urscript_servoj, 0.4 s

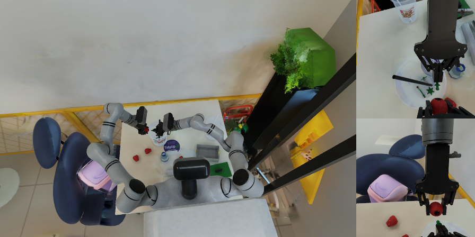R joints 67 107 -107 -70 -106 -56 142, 415 161 233, 21 77 -60, 98 -16 14, 3. L joints -58 -71 100 55 93 98 -98, 426 217 230, 9 -35 -93, -98 16 -15, 31. Camera -148 41 1277, 52 -3 -85, -9 -100 -2
servoj([1.1636, 1.8646, -1.8634, -1.2172, -1.8575, -0.9777, 2.4826]) # right
rq_move(241) # right
servoj([-1.0167, -1.2318, 1.7384, 0.9637, 1.6267, 1.7019, -1.7175]) # left
rq_move(131) # left

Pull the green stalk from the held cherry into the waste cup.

servoj([1.1727, 1.9129, -1.8548, -1.0362, -1.8201, -0.9453, 2.4055]) # right
rq_move(255) # right
rq_move(255) # left
